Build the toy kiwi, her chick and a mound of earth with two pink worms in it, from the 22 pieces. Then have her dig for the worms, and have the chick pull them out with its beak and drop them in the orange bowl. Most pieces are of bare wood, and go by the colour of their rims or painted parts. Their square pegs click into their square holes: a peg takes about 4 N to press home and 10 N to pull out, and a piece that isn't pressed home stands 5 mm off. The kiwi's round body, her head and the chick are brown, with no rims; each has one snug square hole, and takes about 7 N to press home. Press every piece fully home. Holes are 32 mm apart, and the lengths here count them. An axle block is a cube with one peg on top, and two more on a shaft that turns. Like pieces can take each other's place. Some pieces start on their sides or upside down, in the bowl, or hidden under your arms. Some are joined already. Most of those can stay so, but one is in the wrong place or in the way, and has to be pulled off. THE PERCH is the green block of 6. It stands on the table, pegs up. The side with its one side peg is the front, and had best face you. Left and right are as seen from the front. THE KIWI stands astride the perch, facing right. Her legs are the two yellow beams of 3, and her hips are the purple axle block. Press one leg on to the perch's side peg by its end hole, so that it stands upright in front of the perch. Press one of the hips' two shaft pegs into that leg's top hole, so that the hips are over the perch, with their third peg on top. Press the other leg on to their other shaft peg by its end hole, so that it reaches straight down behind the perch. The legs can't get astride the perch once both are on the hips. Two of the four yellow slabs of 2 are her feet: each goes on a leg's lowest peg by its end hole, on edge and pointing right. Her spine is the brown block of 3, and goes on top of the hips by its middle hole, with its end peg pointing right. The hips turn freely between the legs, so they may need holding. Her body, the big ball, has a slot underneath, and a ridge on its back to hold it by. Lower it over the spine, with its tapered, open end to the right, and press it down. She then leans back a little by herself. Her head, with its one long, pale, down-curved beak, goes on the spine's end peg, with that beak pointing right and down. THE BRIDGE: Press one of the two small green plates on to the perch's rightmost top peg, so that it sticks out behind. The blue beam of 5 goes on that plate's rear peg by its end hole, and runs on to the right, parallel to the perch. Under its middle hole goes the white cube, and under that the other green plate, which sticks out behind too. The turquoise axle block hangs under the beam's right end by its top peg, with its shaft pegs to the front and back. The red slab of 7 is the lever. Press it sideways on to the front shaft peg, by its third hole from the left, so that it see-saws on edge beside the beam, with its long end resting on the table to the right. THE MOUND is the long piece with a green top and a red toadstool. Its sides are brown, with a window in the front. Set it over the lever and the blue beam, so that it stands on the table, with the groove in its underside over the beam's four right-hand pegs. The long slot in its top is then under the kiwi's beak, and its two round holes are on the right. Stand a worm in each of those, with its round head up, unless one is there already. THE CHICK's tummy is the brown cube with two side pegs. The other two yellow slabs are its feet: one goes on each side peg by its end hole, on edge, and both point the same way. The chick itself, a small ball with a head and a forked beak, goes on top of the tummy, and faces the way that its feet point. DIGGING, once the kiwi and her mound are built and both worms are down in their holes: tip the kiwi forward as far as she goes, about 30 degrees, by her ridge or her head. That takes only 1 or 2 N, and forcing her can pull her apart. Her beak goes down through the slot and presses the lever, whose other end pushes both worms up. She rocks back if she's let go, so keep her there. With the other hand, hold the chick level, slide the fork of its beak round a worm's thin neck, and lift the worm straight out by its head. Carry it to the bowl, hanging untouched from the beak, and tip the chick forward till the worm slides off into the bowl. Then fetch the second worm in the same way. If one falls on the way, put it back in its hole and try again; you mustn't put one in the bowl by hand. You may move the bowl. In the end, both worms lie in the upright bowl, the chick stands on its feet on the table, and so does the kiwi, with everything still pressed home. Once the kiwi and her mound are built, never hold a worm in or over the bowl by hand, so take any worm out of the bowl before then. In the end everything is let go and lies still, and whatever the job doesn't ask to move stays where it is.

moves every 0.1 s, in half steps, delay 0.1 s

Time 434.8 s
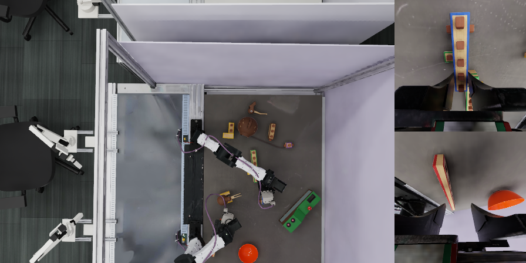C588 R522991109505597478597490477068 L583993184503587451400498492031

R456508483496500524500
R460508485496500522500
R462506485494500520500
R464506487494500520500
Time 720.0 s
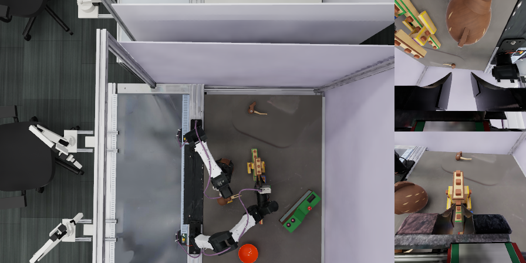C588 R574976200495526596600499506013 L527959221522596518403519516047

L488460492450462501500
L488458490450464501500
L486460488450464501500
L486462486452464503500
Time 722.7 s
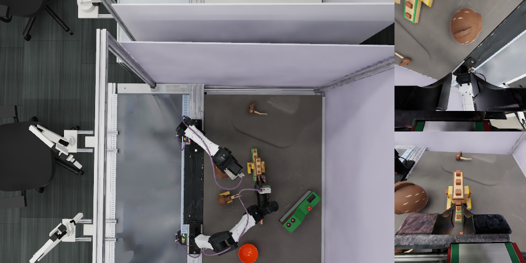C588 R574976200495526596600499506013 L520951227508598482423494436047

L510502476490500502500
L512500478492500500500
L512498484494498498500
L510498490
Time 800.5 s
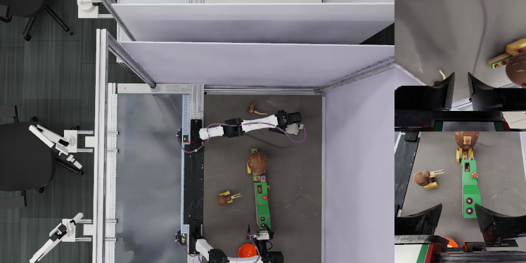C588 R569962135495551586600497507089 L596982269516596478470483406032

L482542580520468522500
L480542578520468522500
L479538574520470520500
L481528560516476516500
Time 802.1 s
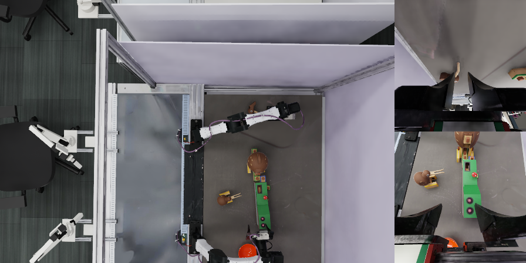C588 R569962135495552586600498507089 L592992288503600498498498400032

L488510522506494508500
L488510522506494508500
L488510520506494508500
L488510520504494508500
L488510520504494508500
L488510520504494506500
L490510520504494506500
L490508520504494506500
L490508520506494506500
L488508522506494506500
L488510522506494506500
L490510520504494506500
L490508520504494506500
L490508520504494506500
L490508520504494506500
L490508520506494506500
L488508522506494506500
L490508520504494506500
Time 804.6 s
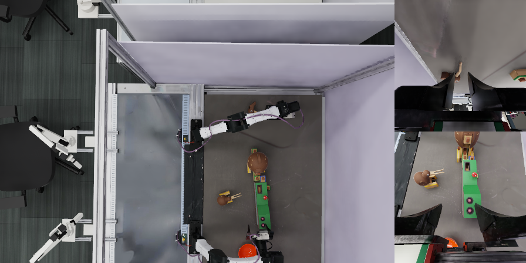C588 R569962135495552586600498507089 L591993289502600499500499400032

L486510508502502504500
L484508508
L482508508
L488500508
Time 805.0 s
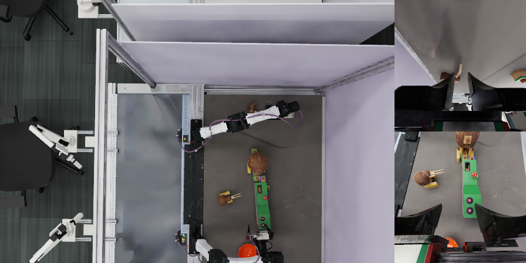C588 R569962135495552586600498507089 L590995289499600498501498400032

L496490510
L498488512504504496500
L496490510504504498500
L496496510
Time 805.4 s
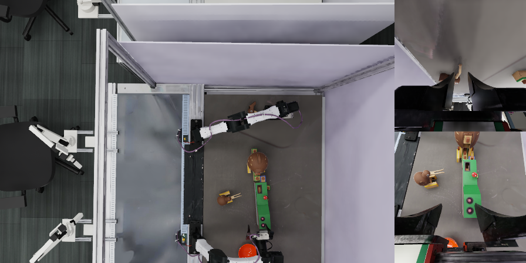C588 R569962135495552586600498507089 L589996289499600498501498400032

L496502510
L496508510
L494512510
L496510510
L496510510
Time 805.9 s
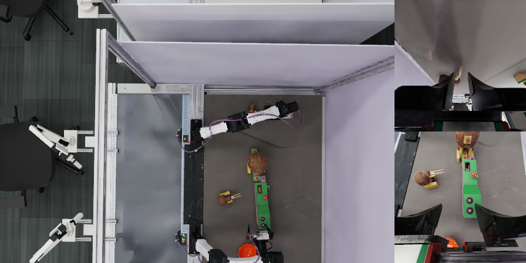C588 R569962135495552586600498507089 L589998289498600498500498400032

L498510510504502496500
L496512510
L496512510
L500508512504502496500
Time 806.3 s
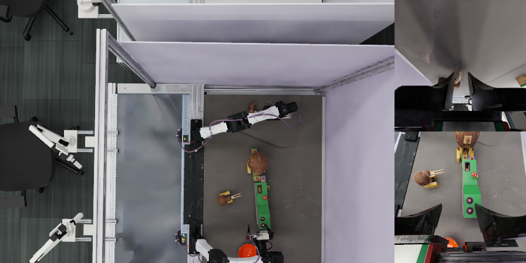C588 R569962135495552586600498507089 L588999289498600498500498400032

L500508512504502496500
L500508512504502496500
L498508510
L496504510
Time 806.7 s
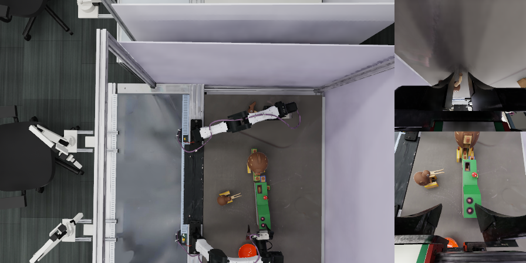C588 R569962135495552586600498507089 L589999289499600498500498400032

L496500510
L494498510
L494496510
L494496510
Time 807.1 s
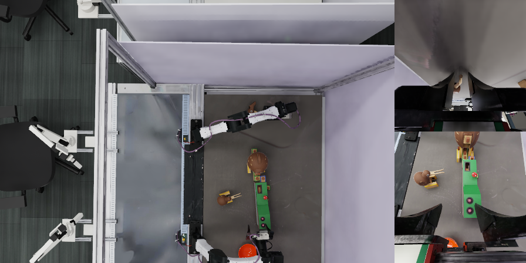C588 R569962135495552586600498507089 L589999289500600499500499400032

L494496510
L494496510
L494496510
L494496510
L494496508
L494496508
L496496506
L498496502
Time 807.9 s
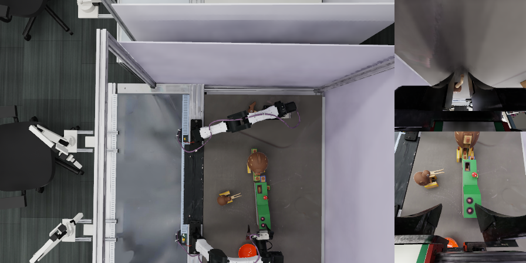C588 R569962135495552586600498507089 L589999290500600499500499400032

hold
hold
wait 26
L502500500500500500468
L502500500500500500468
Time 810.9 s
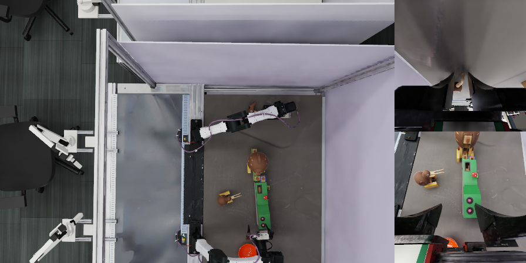C588 R569962135495552586600498507089 L588999290500600500500500400026

L502500500500500500480
L502500500500500500494
L502500500500500500494
L502500500500500500494
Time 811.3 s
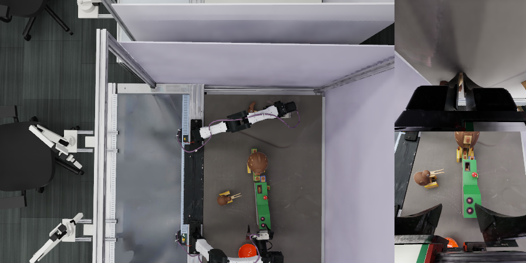C588 R569962135495552586600498507089 L588999290500600500500500400007

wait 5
L504500502
L504500502
L504500502
hold
hold
hold
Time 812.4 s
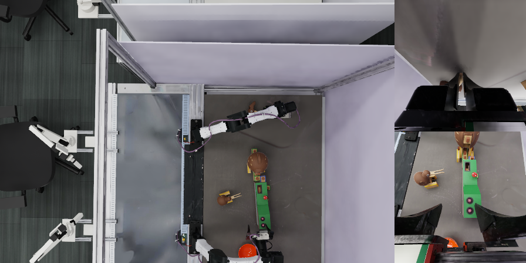C588 R569962135495552586600498507089 L588999290500600500500500400007

L500504500
L500506500
L500506500
L498506500
L498506500
L498506500
L498506500
L498506500
L498506500
L498504500
L498504500
L498504500
L498506500
L498506500
R500498502502500500463 L498504500
R498498500502500500463 L498502500
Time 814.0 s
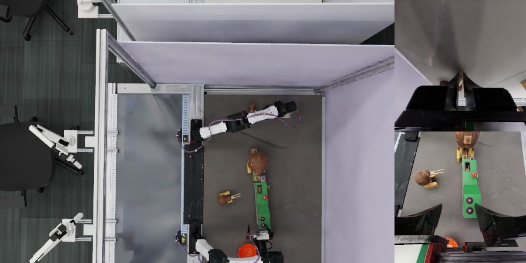C588 R569962135495552586600498507084 L589999291500600500500500400007

R492492500502500500473 L498494500
R486486502 L498486500
R474474504498498498500 L504468492500502498494
R460462507496496496500 L510452484500504494494
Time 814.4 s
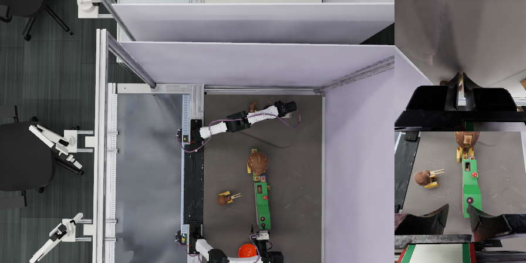C588 R569962134495552586600498507052 L589999291501600500500500400007

R450450509490492488500 L519436466498508486494
R442442511484488482500 L527424451496510480494
R448448511484486482500 L529422445494512478494
R450458513482484482500 L537418429491514472494
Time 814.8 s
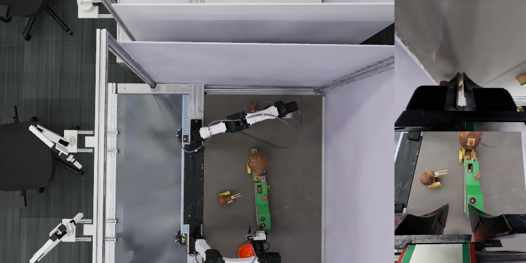C588 R564957135495555584599495509052 L590996289504600500498501400007

R452470509478484482500 L539422423489516470494
R454472507476482478500 L538426417489516468494
R462474505480486480500 L533446433490514474494
R462470503480486478500 L531448431490514474494
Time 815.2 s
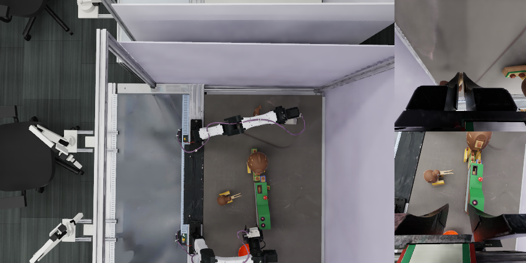C588 R558952137494563578598487518052 L595983279518598497490499400007

R464474501480486478500 L529452427488514474493
R460472503476484476500 L528444419487516472494
R466476503482488480500 L525454430488514474494
R464474499482488478500 L523446426487516472494
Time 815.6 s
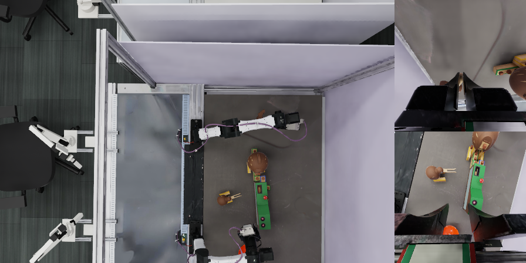C588 R555950137495569572595482524052 L598977273525596493485497401007

R464474495480488476500 L521446426485516472494
R462472495478486474500 L522440418485518470494
R468474497482488476500 L521452430488514476493
R468474493482490476500 L519448424486516474494
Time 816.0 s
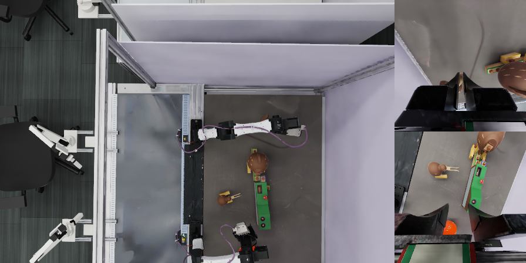C588 R550946138498575567592475531052 L600969265535593488478495403007

R468474491480490474500 L515446424484516474494
R466472491477488472500 L512438416483518470494
R472476493482490476500 L513448428486516474494
R474474489482492474500 L511442424484516474493
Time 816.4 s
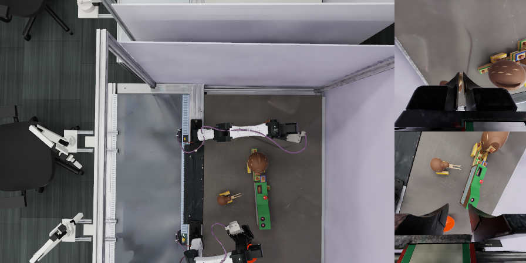C588 R546943137502579561587469538052 L600962257543588481471494405007

R474474485481492472500 L509442422484518474494
R470470485479490470500 L504438416481520472493
R476474486484492474500 L505450426484516476494
R478472484483494472500 L501442424482518474494
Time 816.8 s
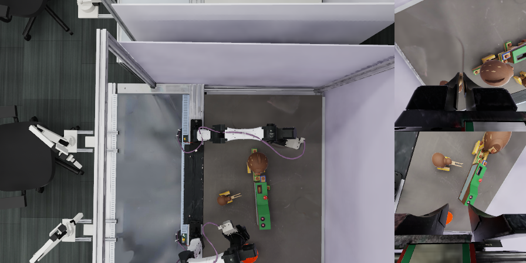C588 R541939136508583555582463544052 L600954249549583474463493407007

R478474482483494472500 L499438424482518474493
R476472482481492468500 L494434416479522472494
R482474484485494472500 L499446426484518476493
R480480488486496476500 L495442426482520476494
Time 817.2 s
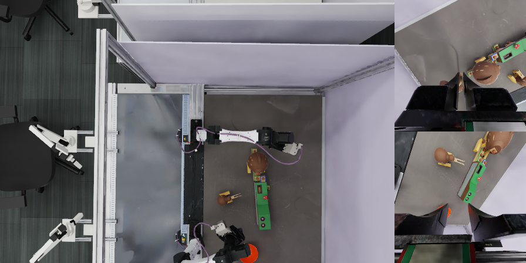C588 R536935134516585549575457550052 L598944239555576465454493411007

R480490492484498482500 L491440426482520476494
R476494496482498484500 L484434418480522474494
R484494494488502486500 L489446428482520478494
R482500494488506490500 L483442426482522476493
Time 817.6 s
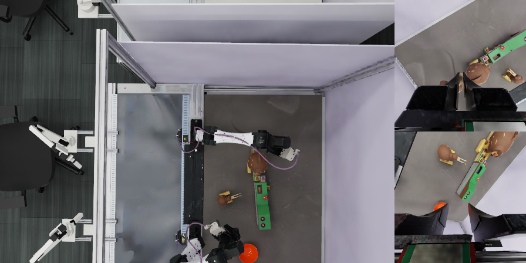C588 R532934135518587545570456557052 L595938233558570458448493415007

R478510500486508494500 L481442426480522476494
R472516509484506496500 L477444422480524478494
R482510504488508496500 L483452430482522480494
R488508500490514496500 L485460434484522484494
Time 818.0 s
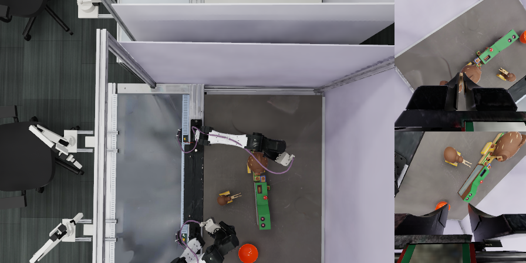C588 R526937137516591538568461563052 L591929225560561449439493421007

R490506500492514494500 L487476438484520490494
R486508504492512494500 L485486438486520492493
R488508504492510494500 L485488440486520494493
R494502502494512492500 L487486446486518492494
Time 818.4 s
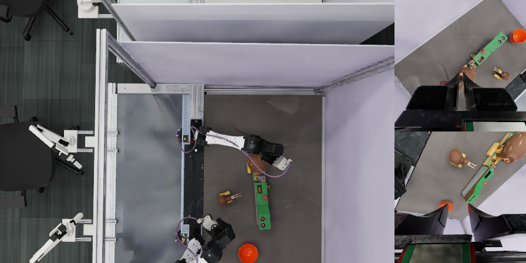C588 R524939138516593534569465563052 L588927220558559444435492425007

R498500500496512492500 L491482454486514492493
R500498500498510492500 L493486456488512494493
R502498498498510492500 L493490458488512494493
R500498500498508492500 L493492456488514496493
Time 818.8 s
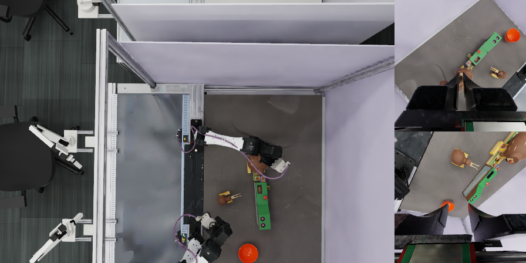C588 R522940138516594530570467563052 L586926217556557440432490428007

R498500502498506492500 L493494458488514496494
R498500502500506492500 L495492460490512496494
R502498500500508492500 L497492464490510496493
R506494498502508492500 L499494468490508496493
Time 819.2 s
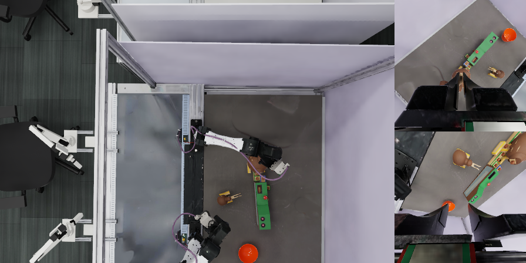C588 R521942139516595528570469564052 L585926214554557438430489430007

R508490500504506492500 L501494472490508496494
R508490500504506492500 L502494474492508496494
R508490500504504492500 L502494474492508494494
R508490500504504492500 L502494476492508494493
R508490500504504492500 L502494476492508494493
R508490500504504492500 L502494474492508494493
R508490500504504492500 L502494476492506494494
R508490500504504492500 L504494476492506494493
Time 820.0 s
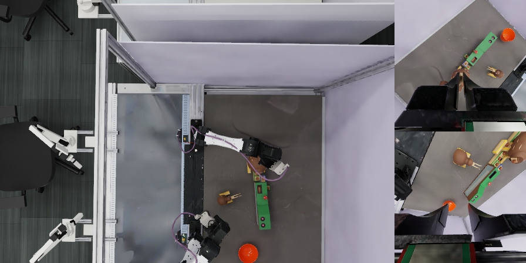C588 R521942139517595527571469563052 L585926214553557437429489430007

R506492502504504494500 L504494476492508494494
R506494506504502496500 L504492476492506494494
R506496508 L504492476492506494494
R506496508 L504492476492506494493
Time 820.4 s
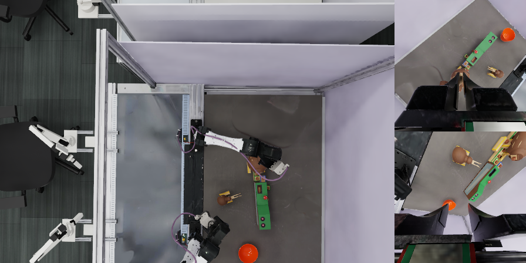C588 R521941138519594527571468562052 L585927214553557437429489430007

R506496508 L504492476492506494493
R506496508 L504492476492506494494
R506496508 L502492478492506494494
R506496508 L502492484494506496494
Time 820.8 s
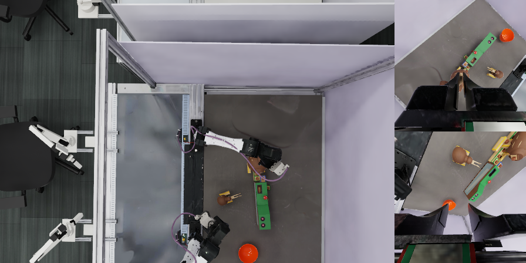C588 R521941138519594527571468562052 L585927212552555435428488432007

R506496508 L502492490496504496494
R504496508 L502492494
R504498506 L504494496
R502498504 L504494498
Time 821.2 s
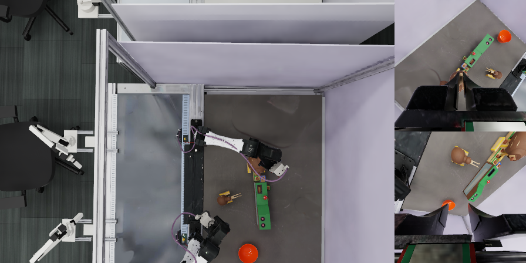C588 R521941138520594528571467562052 L585926211552554434427488433007

L502494498
L502494498
L502494498
R494504504498500498500 L496500486498504500494
R486508508496500498500 L488504474496510502494
R474516512492500496500 L473514453494518508494
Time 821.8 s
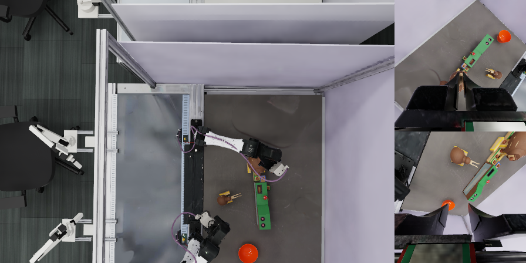C588 R521940139521594528570466562052 L584926210551554433426487434007

R466522511488504494500 L461526437494526514494
R470522507488506494500 L461530439494524516493
R472518503490510490500 L455538437494526520493
R472518499490512488500 L451550437494526526494
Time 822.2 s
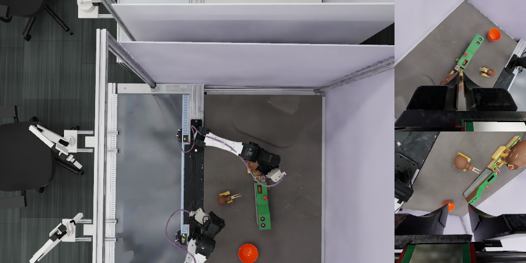C588 R515943143521595525568468566052 L579926202542552426420484442007

R470518501490510486500 L451554439497526528494
R470516501492508484500 L445556435497530530493
R472514499496510480500 L441560435499530532493
R476514496496510480500 L441564441499528534494
